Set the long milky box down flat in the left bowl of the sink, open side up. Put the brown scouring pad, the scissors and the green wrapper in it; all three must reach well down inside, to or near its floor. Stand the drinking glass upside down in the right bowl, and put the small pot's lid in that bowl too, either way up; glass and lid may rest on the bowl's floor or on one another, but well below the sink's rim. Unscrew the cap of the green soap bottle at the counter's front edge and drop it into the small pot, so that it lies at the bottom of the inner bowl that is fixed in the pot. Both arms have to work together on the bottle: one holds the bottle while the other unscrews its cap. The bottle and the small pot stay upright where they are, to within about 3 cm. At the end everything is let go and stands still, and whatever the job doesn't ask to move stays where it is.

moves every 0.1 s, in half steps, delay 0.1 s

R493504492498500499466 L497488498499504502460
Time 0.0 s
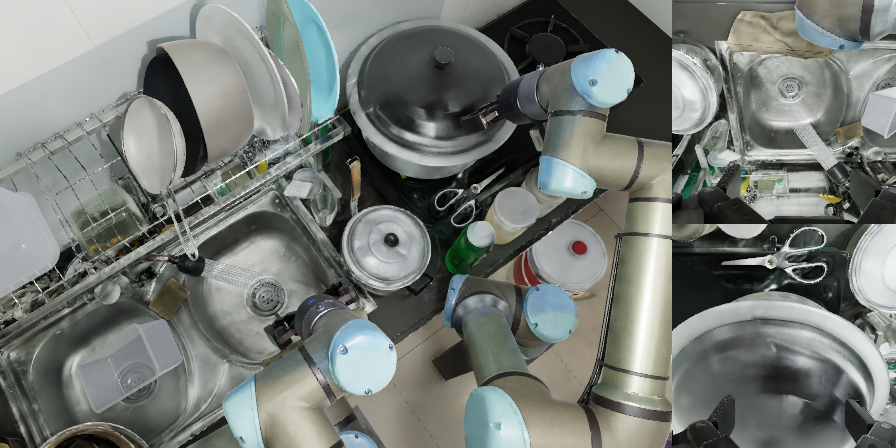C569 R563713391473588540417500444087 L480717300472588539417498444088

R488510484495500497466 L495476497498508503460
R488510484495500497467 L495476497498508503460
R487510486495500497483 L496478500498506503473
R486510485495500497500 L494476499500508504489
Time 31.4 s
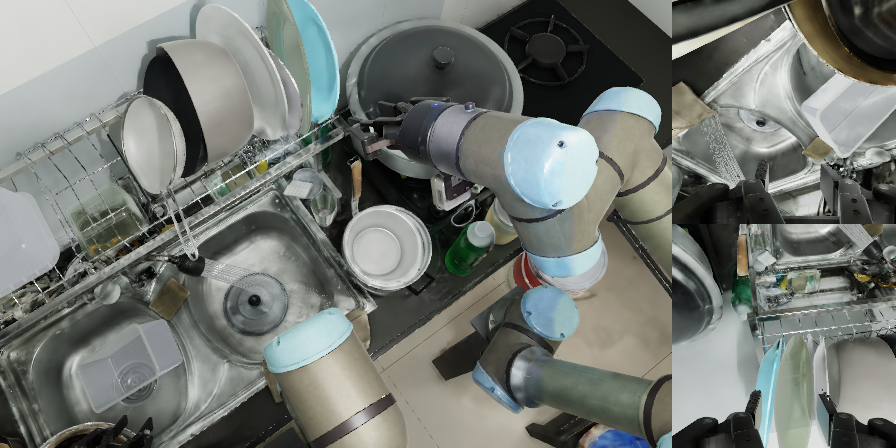C569 R507655352449564558418484445048 L402762253514576563401508512045

hold
hold
hold
L488512505498508503500
L456540521494530510500
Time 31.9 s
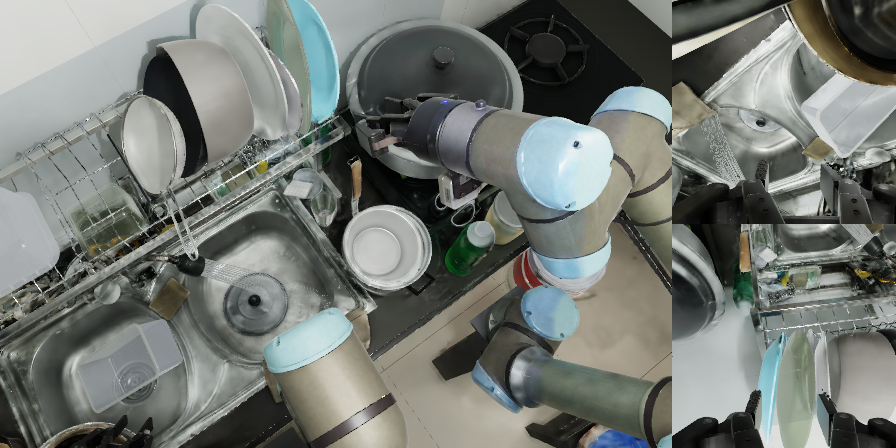C569 R507653352449563558418484446048 L402762253514576563401508512045

L416580549489556519500
L389616584488576525500
L385636611487580527500
L402630617490572524500
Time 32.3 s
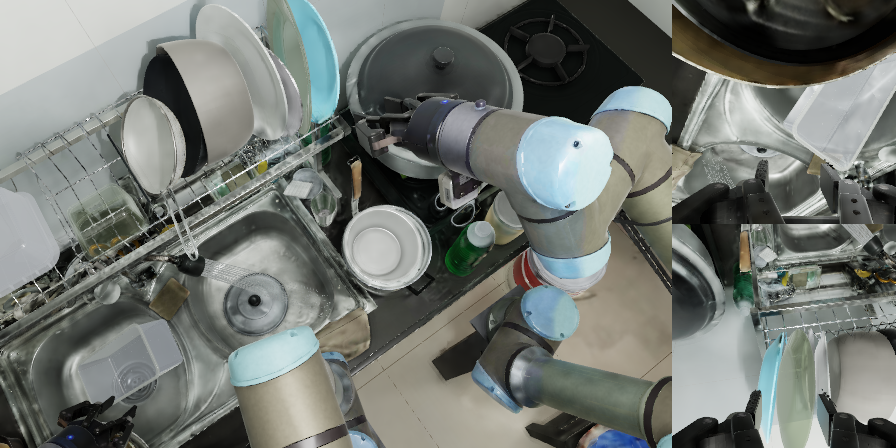C569 R507653352449563558418484446048 L384781266526584548415496552045

L437592588493548517500
L474544545498524508500
L495510513499506502500
hold
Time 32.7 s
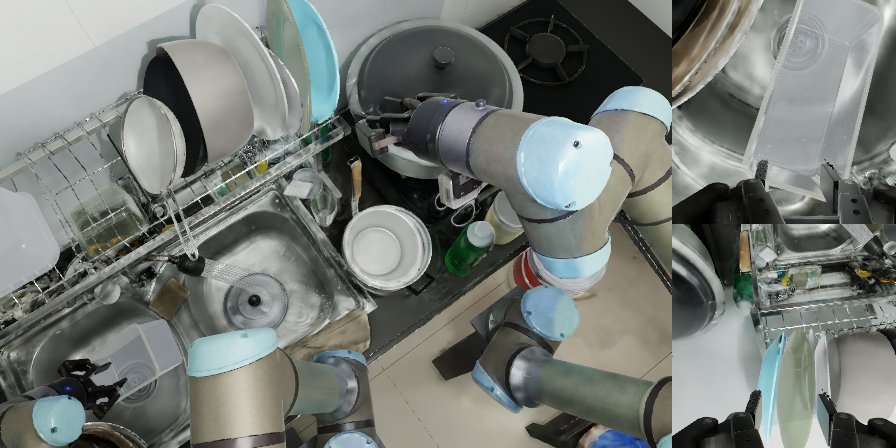C569 R507653352449563558418484446048 L376793277529587540428492569045

hold
hold
L475524520499512506500
L421580568492538521500
L379632617487560534500
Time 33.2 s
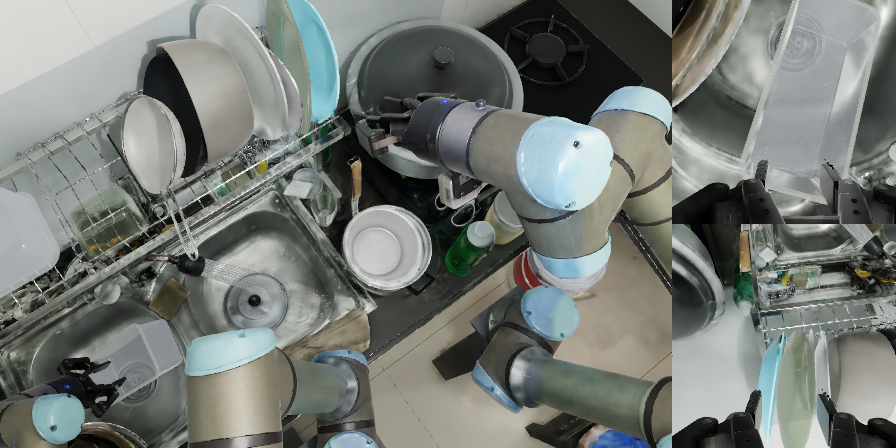C569 R507653352449563558418484446048 L371798281528589536434490575045

L394626619486554531500
L446570568493530517500
L489518519498508503500
hold
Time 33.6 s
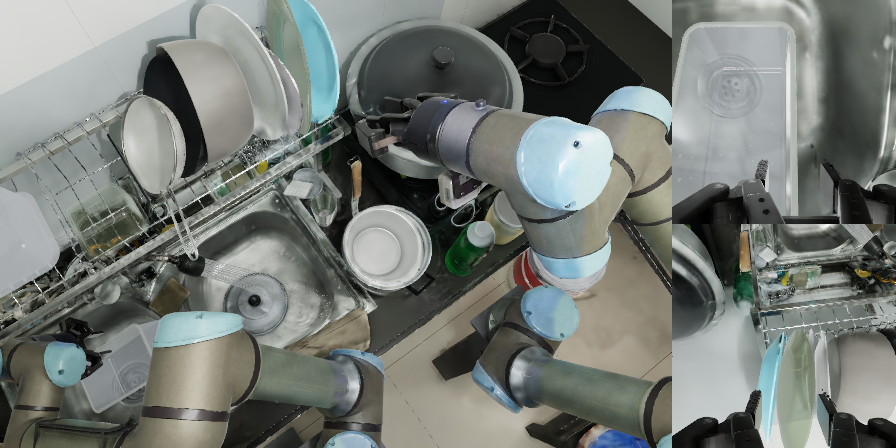C569 R507653352449563558418484446048 L358814295523594525456487589045

hold
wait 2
L501524505
L510568519498500499500
L516586528
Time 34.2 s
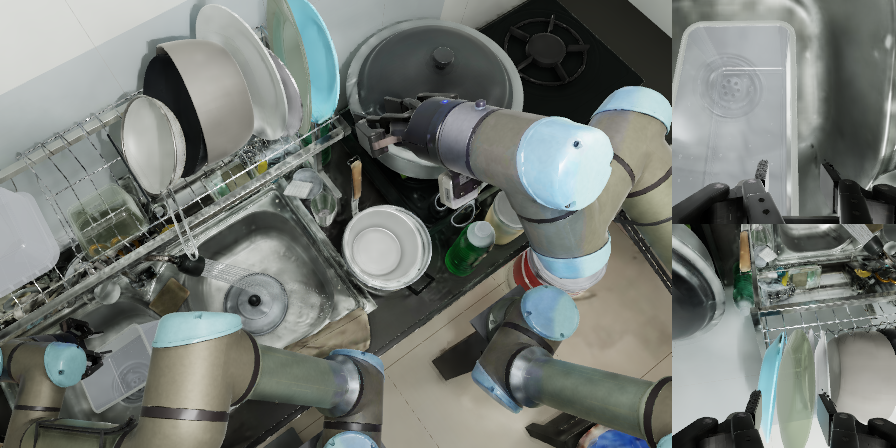C569 R507653352449563558418484446048 L358816296523594525455487589045

L514558520
L506518506
hold
hold
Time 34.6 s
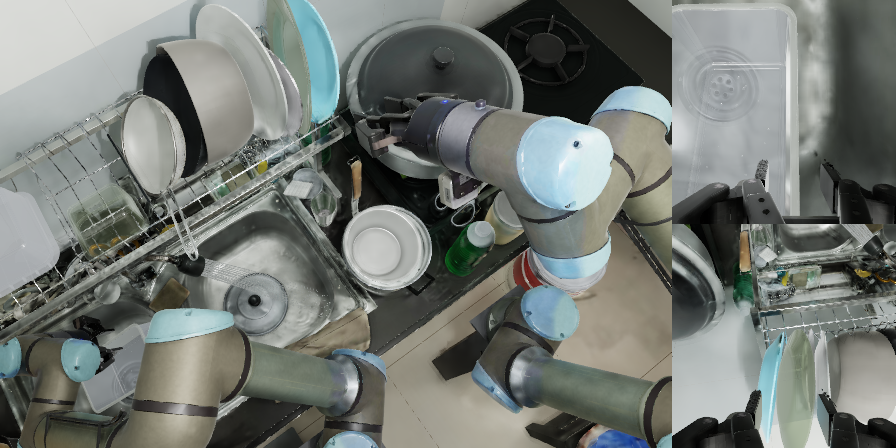C569 R507653352449563558418484446048 L360825299523594524455488589045

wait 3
L502502501498500499460
L502502501498500499460
L500500500500500500460
L499500502500500500471
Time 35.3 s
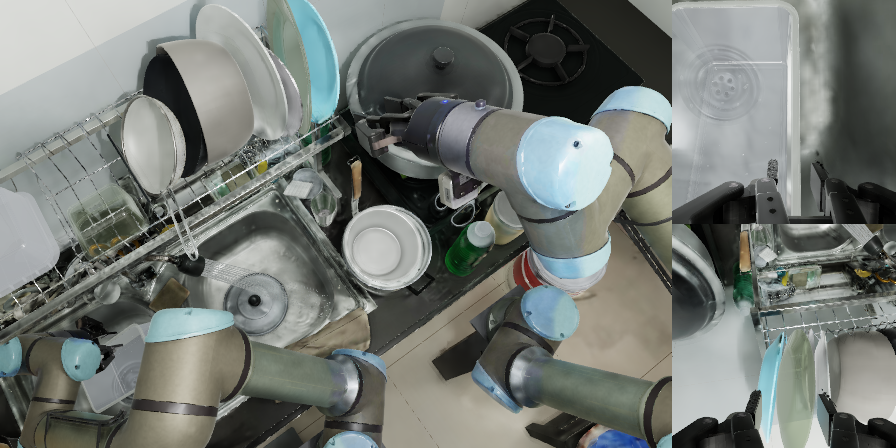C569 R507653352449563558418484446048 L360825299524594524455489589022

L499500502500500500486
L498498499500500500492
L500498500500500500492
L500498500500500500492
L497488498
L495476497499502502492
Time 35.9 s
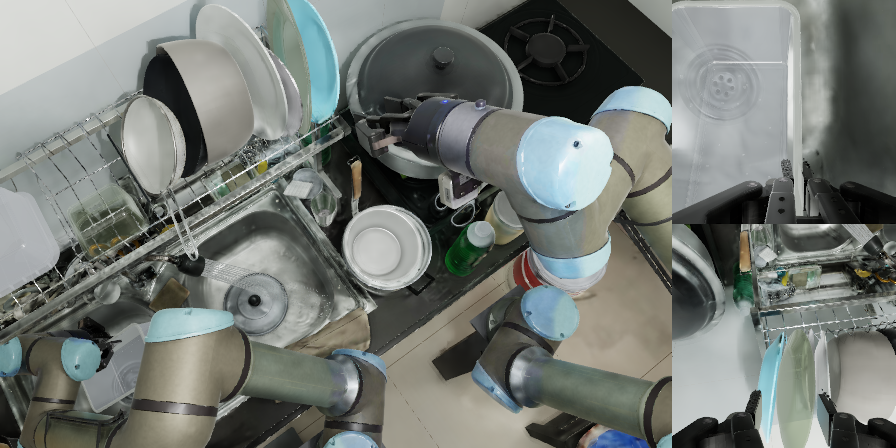C569 R507653352449563558418484446048 L360825299524594524455489589008

L495474497
L501484494496514511492
L510496494492524518492
L517504494488532525492
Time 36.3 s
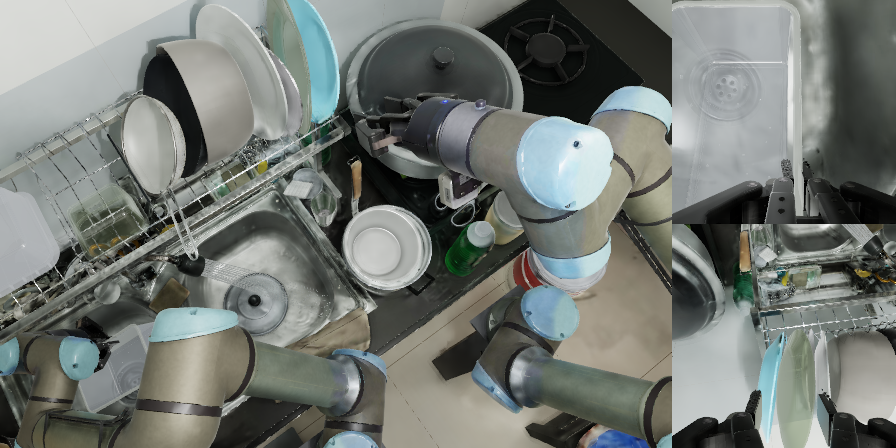C569 R507653352449563558418484446048 L360822298522595521460489591008

L520510493488532525492
L518516492488530525492
L517520494488530525492
L515524495488526528492
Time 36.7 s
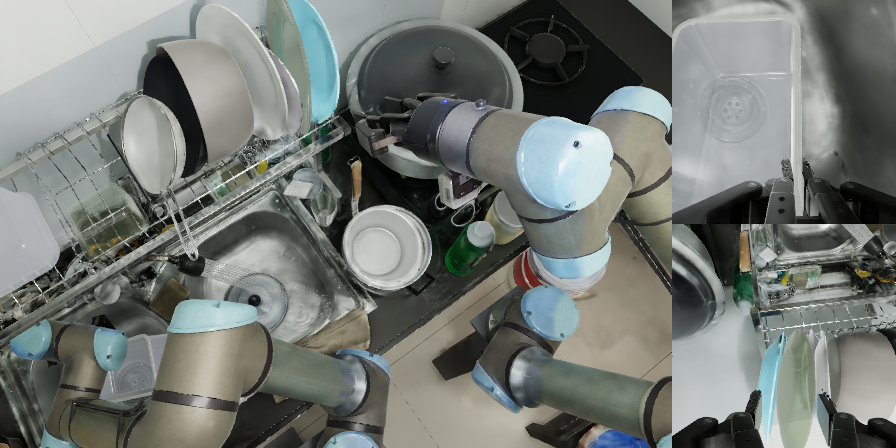C569 R507653352449563558418484446048 L364825296509599510481492598008

L514526496488524528492
L510528494489518526492
L506526497491514523492
L502518497495508516492
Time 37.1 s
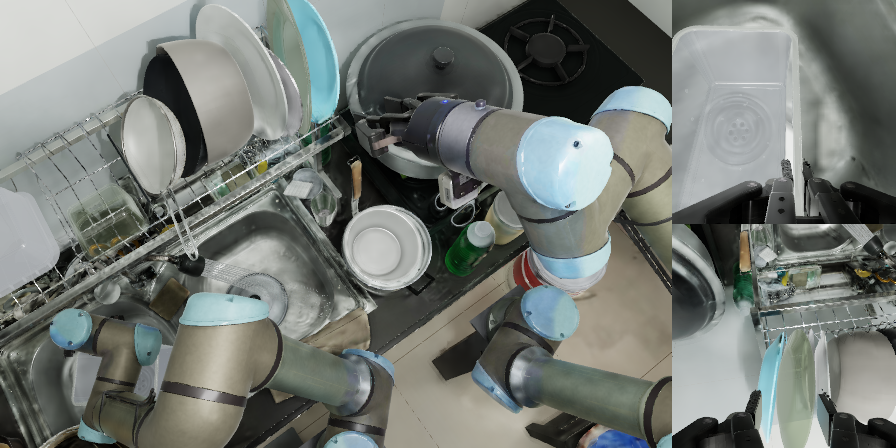C569 R507653352449563558418484446048 L366830295491600502497498600009

L501518498495506513492
L499520497495504513492
L501520498495504513492
L501518498497504512492
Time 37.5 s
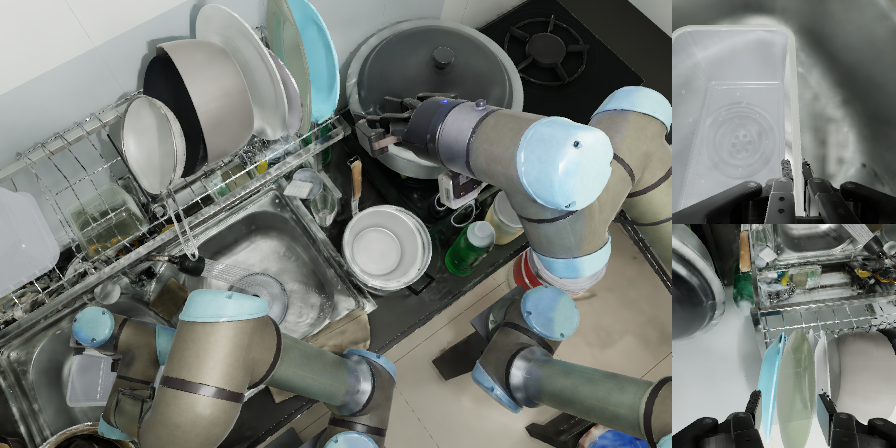C569 R507653352449563558418484446048 L366833295483599500500500600009

L501518498497504512492
L501518498497504512492
L500514500498502508492
L500512500496502507492
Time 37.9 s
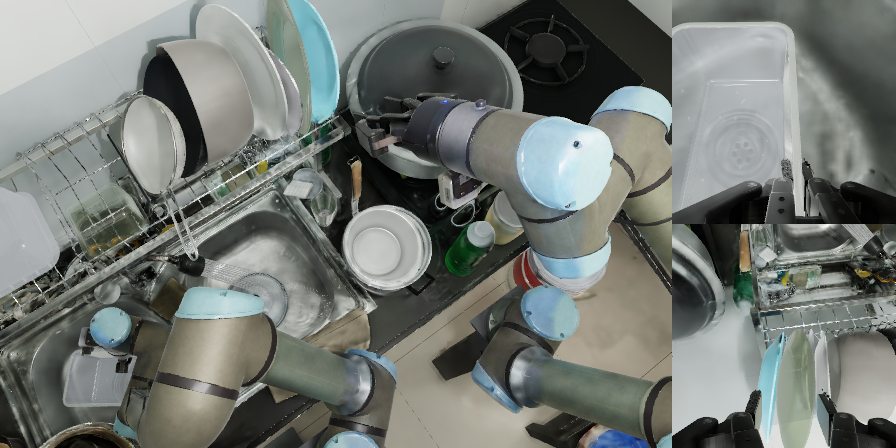C569 R507653352449563558418484446048 L366836294475597498502502600009

L500512500496502507492
L501512498498502508492
L500510500499502506492
L500508500
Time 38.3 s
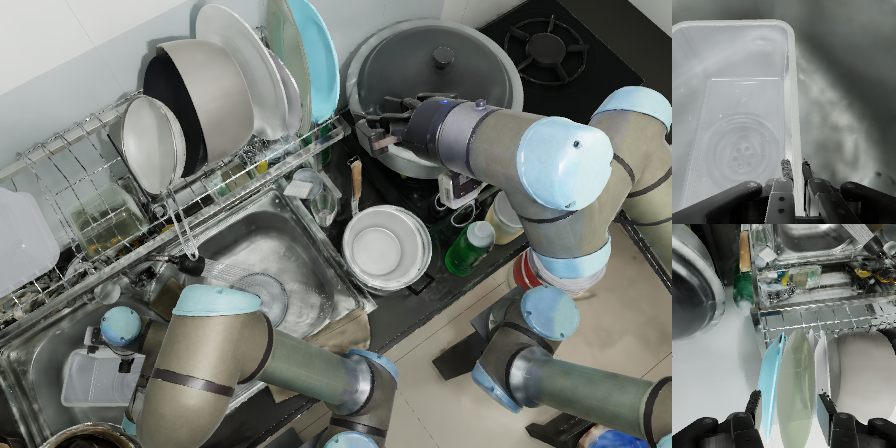C569 R507653352449563558418484446048 L366838294471596497503504600009

L500508500498502503492
L500508500500500504492
L500508500
L500506500500500504492
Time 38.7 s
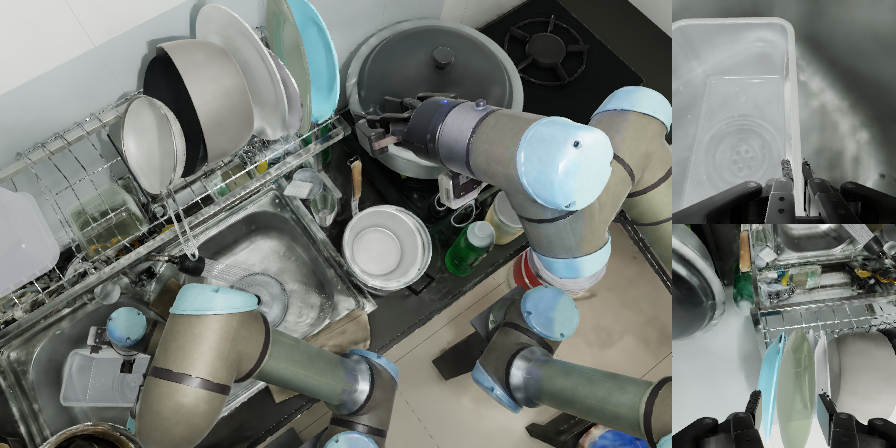C569 R507653352449563558418484446048 L365839294468595497503505600009

L500506500
L500506500
L499506502499500502492
L499506502
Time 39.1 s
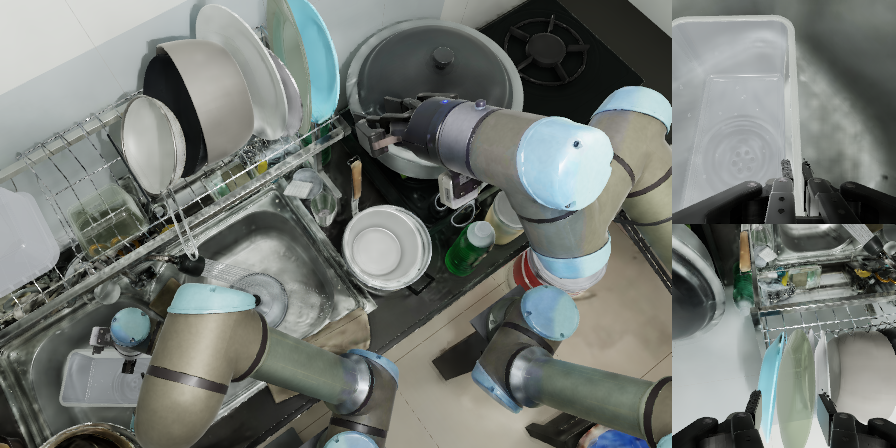C569 R507653352449563558418484446048 L366840294467594496503505600009

L499506502500500504492
L500506500
L500506500
L500506500
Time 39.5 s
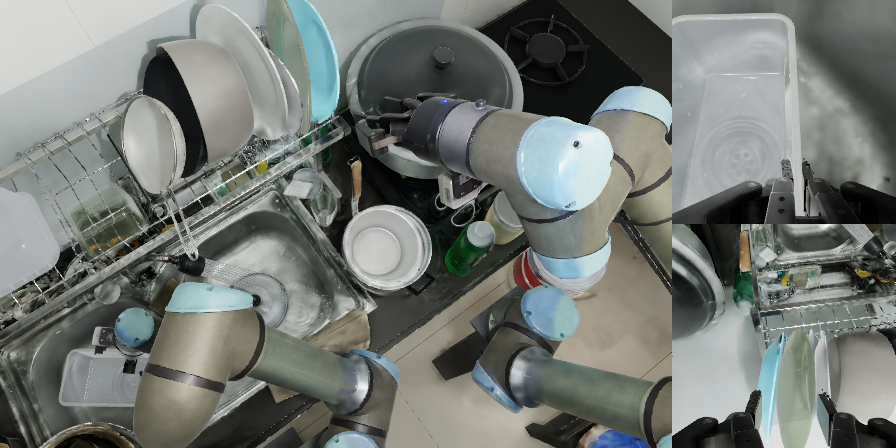C569 R507653352449563558418484446048 L365841294465594496503505600009

L500506500501500503492
L500506500
L500504500
hold
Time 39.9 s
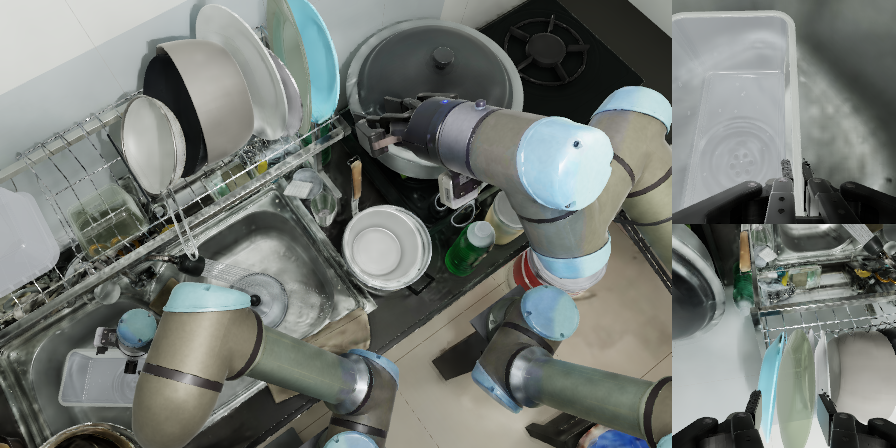C569 R507653352449563558418484446048 L365842294464593496503505600009

hold
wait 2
L499500502500500500540
L499498502500500500540
L500494500500500500540
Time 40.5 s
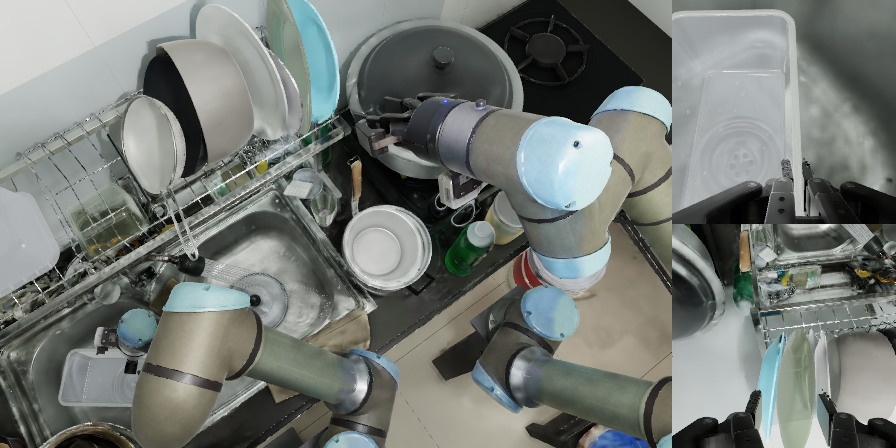C569 R507653352449563558418484446048 L365843294464593496503505600014

L500488500500500500540
L500476500499500502540
L502468501499500502530
L502472501499500502517
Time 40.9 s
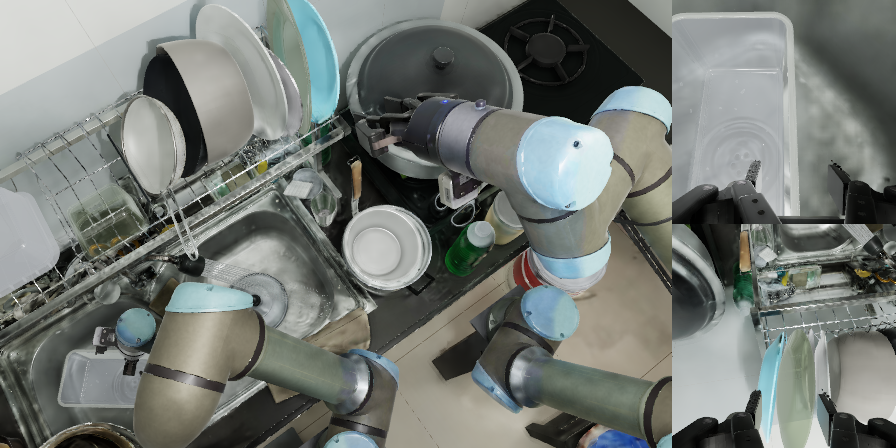C569 R507653352449563558418484446048 L366840294464593496503506600069

L502472501502500501505
L502470501
L502468501
L500480500
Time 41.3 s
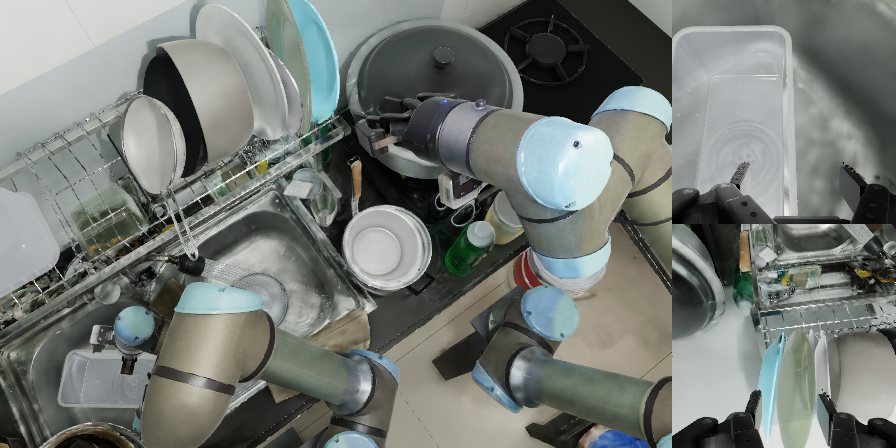C569 R507653352449563558418484446048 L366835294464593496503505600074

L498492499
hold
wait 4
L501498503501500498500
L505498507505498491500
